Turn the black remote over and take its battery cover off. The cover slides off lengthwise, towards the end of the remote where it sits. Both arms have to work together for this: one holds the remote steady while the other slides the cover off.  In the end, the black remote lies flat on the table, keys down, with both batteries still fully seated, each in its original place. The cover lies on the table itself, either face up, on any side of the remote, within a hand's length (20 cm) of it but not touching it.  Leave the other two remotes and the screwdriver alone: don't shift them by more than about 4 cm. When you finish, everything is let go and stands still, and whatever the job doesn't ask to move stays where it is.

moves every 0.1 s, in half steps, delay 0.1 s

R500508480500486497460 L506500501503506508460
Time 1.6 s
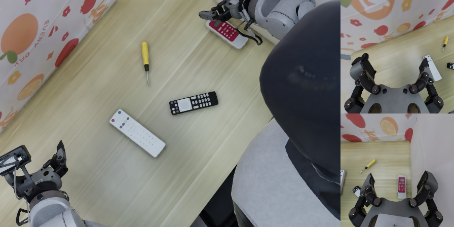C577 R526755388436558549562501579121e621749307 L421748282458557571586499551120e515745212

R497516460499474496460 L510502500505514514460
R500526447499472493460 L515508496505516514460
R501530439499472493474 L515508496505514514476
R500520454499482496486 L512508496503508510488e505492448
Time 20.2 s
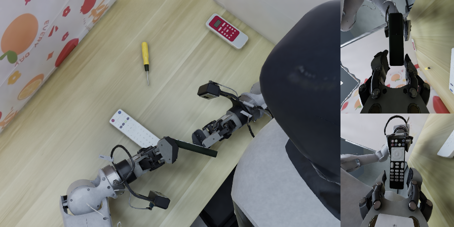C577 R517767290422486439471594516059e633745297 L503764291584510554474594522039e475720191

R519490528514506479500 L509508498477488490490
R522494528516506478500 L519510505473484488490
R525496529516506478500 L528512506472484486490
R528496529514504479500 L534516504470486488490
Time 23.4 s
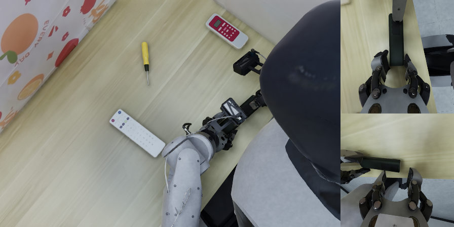C577 R563793327478598498572518567059e655729323 L543798309552571548565504424039e504741201

R492508493505500491500 L504506505495496496490e480496510
R491506495504500495500 L501504502e471492505
R489508493504500495500 L496508495
R491510492504502495500 L499510496
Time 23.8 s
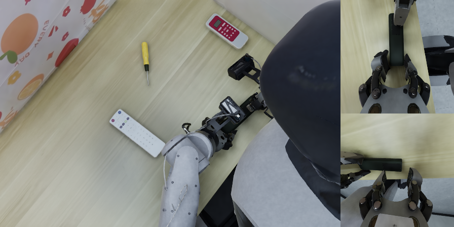C577 R561795326484599502574511567059e650732326 L543799309552572546567500425039e501741203

R494504495e487514490 L499508498
Re496508488 L499506498e490496500
L499506498e490496500
L498506497
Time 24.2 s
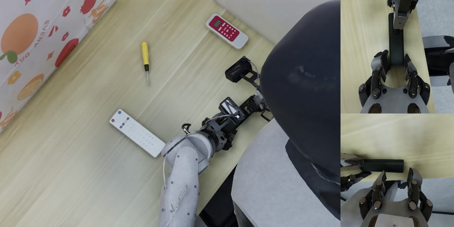C577 R560796325485599503574509566059e648734325 L543800309552571547567500425039e500740203

L498506497
L498506497
L498504497
L498504497
R497506500499496498500 L498504497
R494510502 L498504497
R492508503500496500500 L499504498
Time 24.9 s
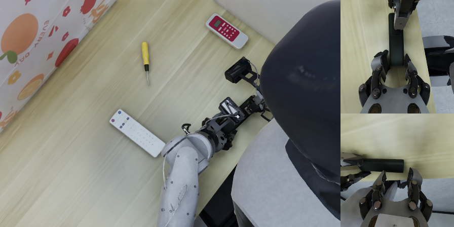C577 R560797325486599503573509567059e648734325 L543800309552571547567500425039e499740203

R496506501 L499504498
R497508502 L498504497
R498508501e500508480 L498504497
R500508500e500508477 L499504498
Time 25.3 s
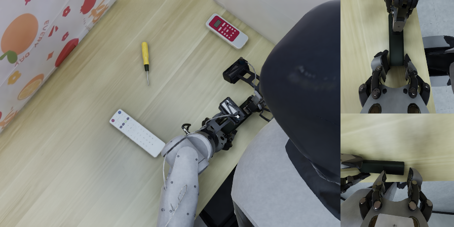C577 R560798325486599502572509569059e647735325 L543800309552571547567500425039e499740203

R500510497 L499504498
R500510500 L498504497
R500500500 L498504497
R500500500 L499504498
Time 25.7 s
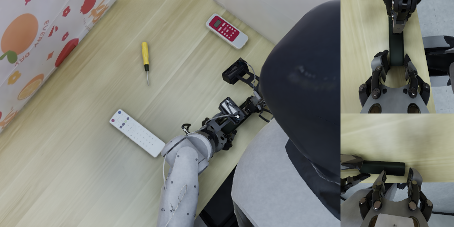C577 R559799325485599502572509569059e647736322 L543800309552571547567500425039e499740203

L499504498
L498504497
R500504500 L498504497
R500506500 L499504498
R500508497 L499504498
R499508493 L498504497
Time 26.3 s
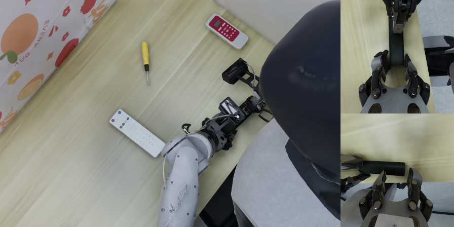C577 R559799325485599502572509568060e647736322 L543800309552571547567500425039e499740203

R502508493 L498504497
R504508495 L499504498
R504508495 L499504498
R504508495 L499504498
R504508495 L499504498
R504508495 L499504498
R504506495 L499504498
R505506494 L499504498
R505506494498498497500 L499504498
R504504492 L499504498
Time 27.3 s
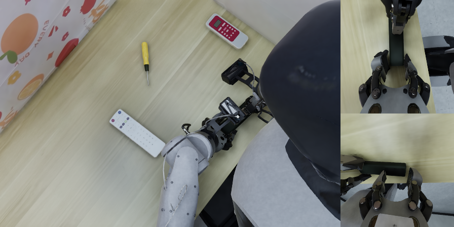C577 R559799325485599503572509568060e646736322 L543800309552571547567500425039e499740203

R504504495 L499504498
R504504495 L499504498
R504504495 L499504498
R504504495e502502486 L499504498
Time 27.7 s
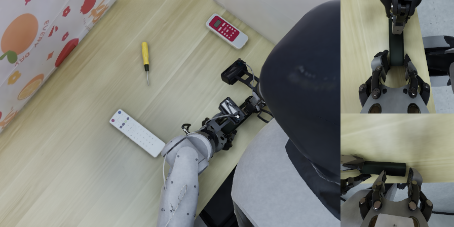C577 R559799325486599503572509569060e646737322 L543800309552571547567500425039e499740203

R504504495e502502486 L499504498
R504504495 L499504498
R504504495 L499504498
R504504495 L499504498
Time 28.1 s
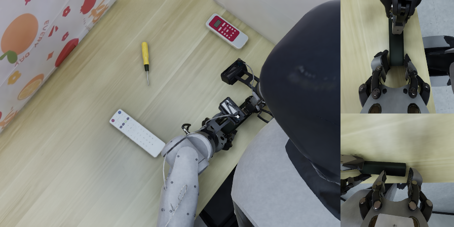C577 R559799325486599502572509569060e646737321 L543800309552571547567500425039e499740203

R504504495 L499504498
R504504495 L499504498
R504504495 L499504498
R504504495 L499504498
R502504493 L499504498
R500504490 L499504498
R497504487 L499504498
R496504485 L499504498
R497504482 L499504498
R497502482e499504483 L499504498
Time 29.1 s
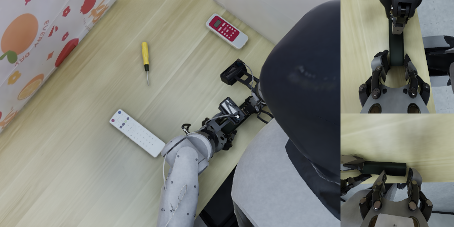C577 R558799325486599503572508569058e645737320 L543800309552571547567500425039e499740203

R498502484e499504483 L499504498
R498502484 L499504498
R501500484 L499504498
R501500484 L499504498
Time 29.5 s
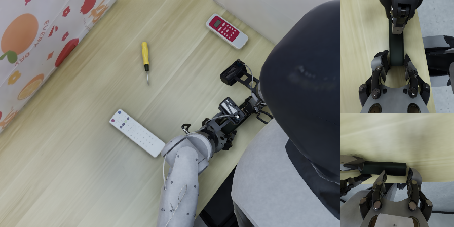C577 R558799324487599504573507568058e645738319 L543800309552571547567500425039e499740203

R501502484 L499504498
R499502486 L499504498
R499502486 L499504498
R501500484 L499504498
R502506486 L499504498
R503510485 L499504498
R506512485 L499504498
R507514487495500496500 L499504498
R512514493495500496500 L499504498
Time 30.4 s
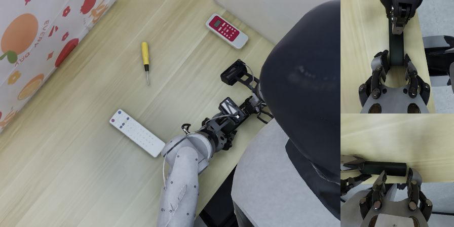C577 R558799324486599504572508569057e646738319 L543800309552571547567500425039e499740203

R516514498 L499504498
R522514506 L500504497
R526514510501500494500 L500504497
R526512510502502493500 L499504498
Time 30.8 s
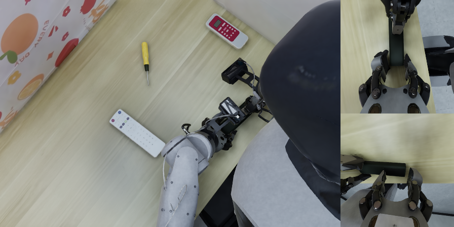C577 R559799325485599501572510568061e647737318 L543800309552571547567500425039e499740203

R524512512502502493500e509496493 L498504497
R525514516502502493500 L498504497
R525514519502502493500 L495504496
R523514517502502493480 L493506498
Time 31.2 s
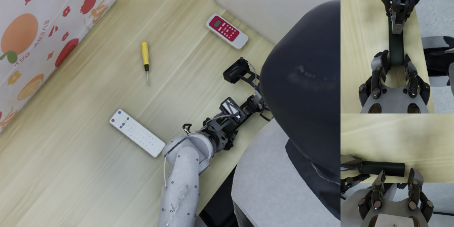C577 R560799325485599501572510568065e648737318 L544800309553571547567500425039e499740203

R521514517504502495490 L493506498
R522514518505502494485 L490506497
R523514520505502494492 L488508497
R522514521505502491494 L488508497
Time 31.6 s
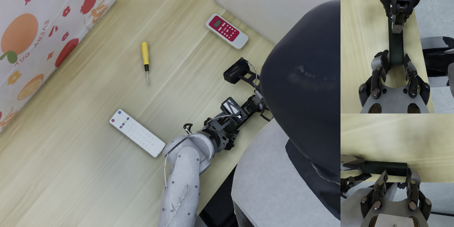C577 R560799325484599500572511568051e648737317 L545799309553570547566500425038e499740203

R520512520504502492494 L488508497
R518512519505502494494 L488508497
R518510519506502495504 L488508497
R518506519505502496500 L486508495
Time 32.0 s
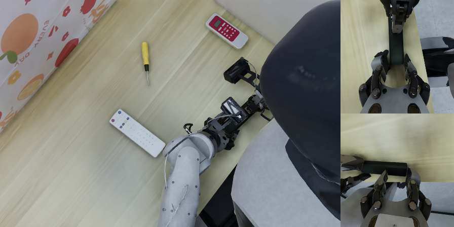C577 R560799325485599500572511569051e648736318 L545799310554570547566499425038e499740203

R519506521505502496500 L486508495
R518504524505502496500 L485510497
R516506521505502496500 L485510497
R511506511 L485510497
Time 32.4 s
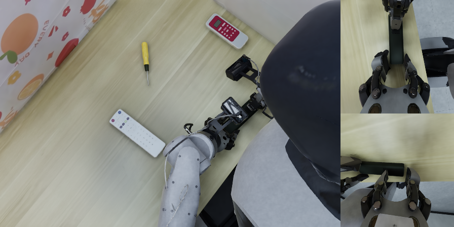C577 R562799327486599502573509568048e649736318 L545799310554570547566499425037e499740203

R508506507 L485510497
R508506507 L485510497
R508506507 L485510497
R508506507 L485510497
R508506507 L485510497
R508506507 L485510497
R504492502500500500514 L485510497
R500476497498500501513 L485510497
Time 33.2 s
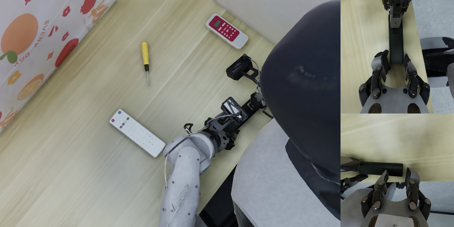C577 R562798328486599502573509568049e649736318 L545799310554570547566499425037e499740203

R491478492498498501509 L485510497
R487490493 L485510497
R485496491 L486510495
R487498490 L486510495
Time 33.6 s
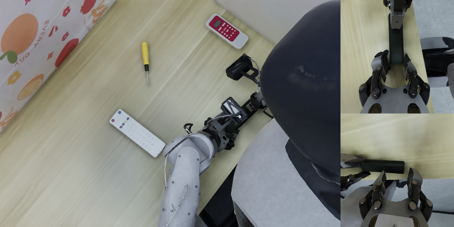C577 R561796326486599501572509569060e649736319 L545799310554570547566499425037e499740203

R488498491501500502500 L486510495
R492500496 L488510497
R496500498 L488510497
L486510495
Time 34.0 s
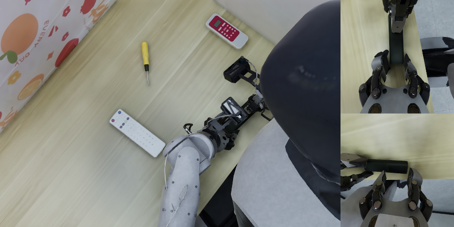C577 R560796325485599501572510569060e647737319 L545799310554570547566499425037e499740203

L488510497
L488510497
L488510497
L488510497
L488510497
L488510497
L488510497
R502504503 L488510497
R506506505503500500500 L488510497
R508506504 L488510497
R511506504 L488510497
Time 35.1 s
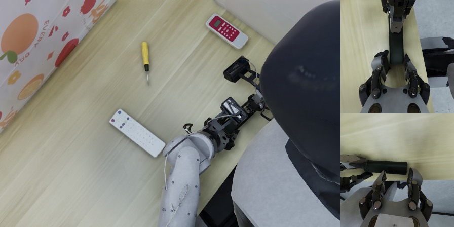C577 R560796325485599503572509569060e648736319 L545799310554570547566499425037e499740203

R512508506 L488510497
R512508506 L488510497
R507508502 L488510497
R503506500 L488510497
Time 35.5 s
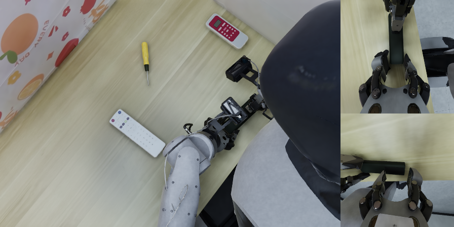C577 R561797326485599503572509569060e649736318 L545799310554570547566499425037e499740203

R502508499 L488510497
R503508498 L488510497
R503508498 L488510497
R503508498 L488510497
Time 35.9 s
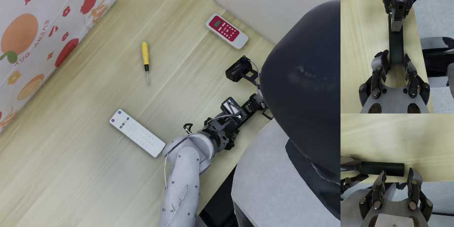C577 R561799327485599503572509569060e649736318 L545799310554570547566499425037e499740203

R503510498 L488510497
R500500500 L488510497
R500500500500500500500 L488510497
L488510497
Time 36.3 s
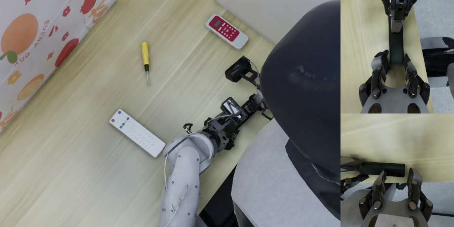C577 R561799327484599503572509569060e649736317 L545799310554570547566499425037e499740203

L488510497
R503504498 L488510497
R503506498 L488510497
R504508495 L488510497
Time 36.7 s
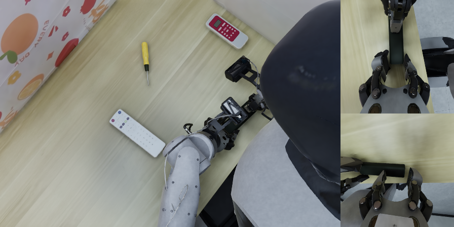C577 R561799327484599504572509569060e649736317 L545799310554570547566499425037e499740203

R503508490498500497500 L488510497
R504508492 L488510497
R504508492 L488510497
R505508494 L488510497
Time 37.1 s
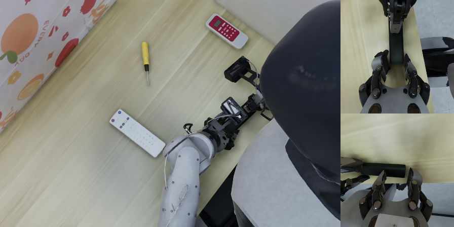C577 R560799327484599504572509569060e648736317 L545799310554570547566499425037e499740203

R505508494 L488510497
R505508494 L488510497
R505508494 L488508497
R505508494 L488508497
R507508492 L488510497
R505506491 L488510497
R506504488 L488508497
R505504491 L488508497
R505506491 L488510497
R505506491 L488510497
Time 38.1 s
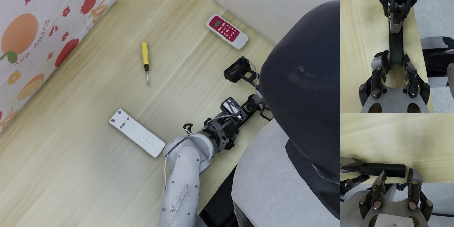C577 R560799327484599504572509569060e648736317 L545799310554570547566499425037e499740203

R505506491 L488508497
R505506491 L488508497
R505506491 L488510497
R505506491 L488510497
R505506491 L488508497
R505506491 L488508497
R505506491 L488508497
R505506491 L488508497
R505506491 L488510497
R503504490 L488510497
R499500488 L488508497
R496500485 L488508497
R497502482497498500500 L488508497
R497502482 L488510497
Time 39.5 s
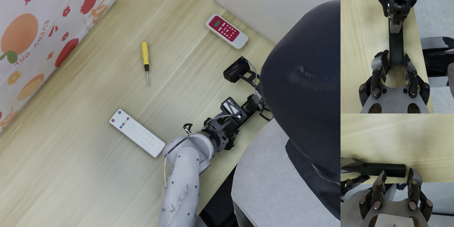C577 R560799326485599504572508568059e648737318 L545799310553570547566500425037e499740203

R497502480 L489510496
R498502481 L490510497
R498502481494498502500 L490510497
R498502481494498502500 L490510497
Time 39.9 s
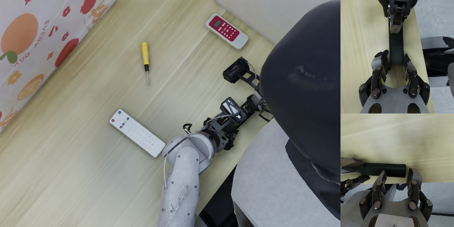C577 R559799326485599505572508569058e647737317 L545799309553570547567500425037e499740203

R499502483 L490508497
R499502483 L490508497
R499502483 L490510497
R499502483 L490510497
R501502482 L490508497
R504502482 L490508497
R507504482496498498500 L490510497
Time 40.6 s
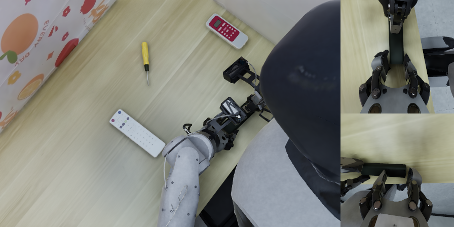C577 R559799326484599505572509568058e648737317 L544799309553570547567500425037e499740203

R511504481495498496500 L490508497
R514504479495498496500 L490508497
R513504477495498496500 L490508497
R513506477495498496500 L490508497
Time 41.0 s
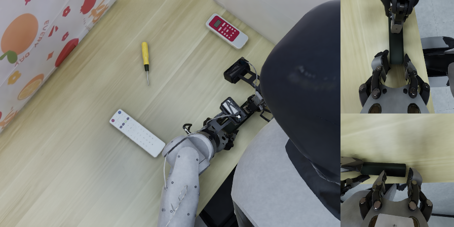C577 R560799326484599505572508569059e648736317 L544799309553570547567500425037e499740203

R512508480495498496500 L490508497
R512510483495498496500 L490508497
R513514485495498496500 L490508497
R515516486495498496500 L490508497
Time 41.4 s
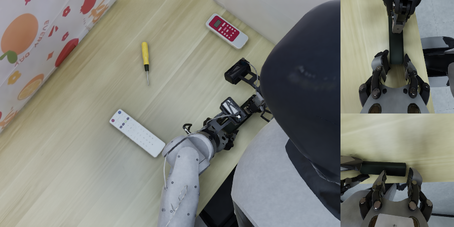C577 R560799325484599505572508569059e649736317 L544799309553570547567500425037e499740203

R518516491496500495500 L490508497
R519516495498500494500 L490508497
R522516498498500494500 L490508497
R522516503498502494500e506498488 L490508497
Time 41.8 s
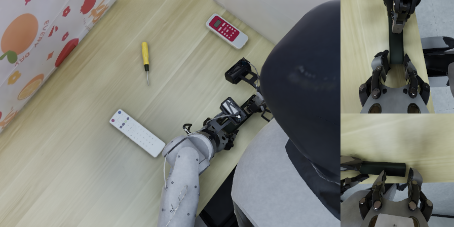C577 R560799326483598505572509569061e649736316 L544799309553570547567500425037e499740203

R522516503498502494500e504500489 L490508497
R520516500499502493500 L492508496
R520516500499500493500 L490508497
R520514500499500493500 L490508497
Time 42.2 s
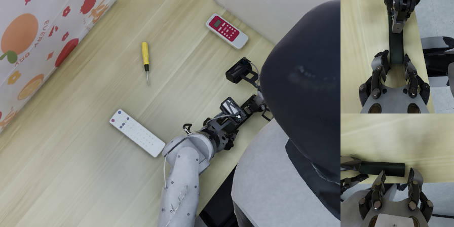C577 R561799326483598504572510568063e650736315 L544799309553570547567500425037e499740203

R520514500499500493500 L490508497
R520516500499500493500 L490508497
R520516500499500493500 L490508497
R520514500499500493500 L490508497
R518516501499500493491 L490508497
R518516501499502493491 L490508497
R518516501499502493486 L490508497
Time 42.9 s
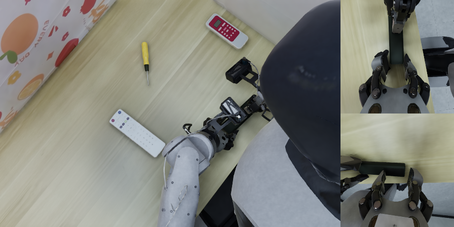C577 R561799326483598504572510568061e649736315 L544799309553570547567500425037e499740203

R520514502501502492489 L490508497
R520514502501502492486 L490508497
R521514504501502492488 L490510497
R522516508501500492487 L490510497
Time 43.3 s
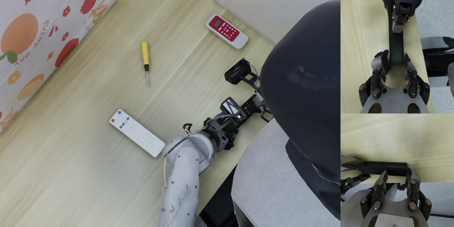C577 R560799325483598504573510568052e649736315 L545799309553570547566500425037e499740203

R521514507499500493487 L490510497
R521514507499500493488 L490510497
R521514507501502492490 L490510497
R519514505501502492490 L489510496
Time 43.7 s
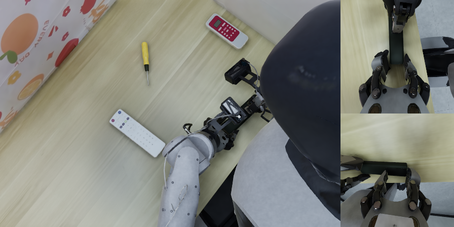C577 R560799325484599504573509568051e649736315 L545799310553570547566500425037e499740203

R519514505501502494490 L489510496
R519514505501500494490 L489510496
R519514505501500494490 L489510496
R518514507501500494490 L489510496
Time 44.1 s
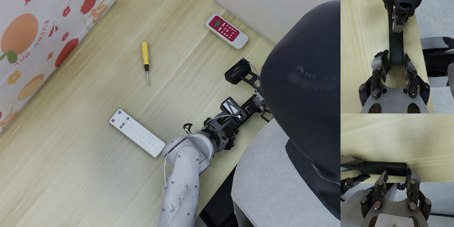C577 R560799325484599504573509568050e649736315 L545799310553570547566500425037e499740203

R518514507501502494490 L489510496
R518514507502502493505 L489510496
R519514508502502493500 L489510496
R520512510501502494500 L489510496
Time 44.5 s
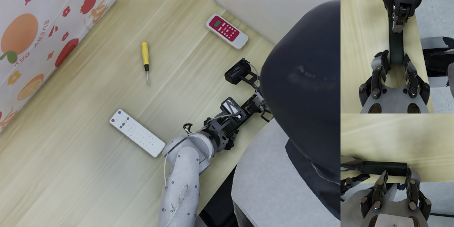C577 R560799325484599504573509568050e649736315 L545799310553570547566500425037e499740203

R521512511501502494500 L489510496
R521512514502502493500 L489510496
R521512514502502493500 L489510496
R517510509502502493500 L489510496
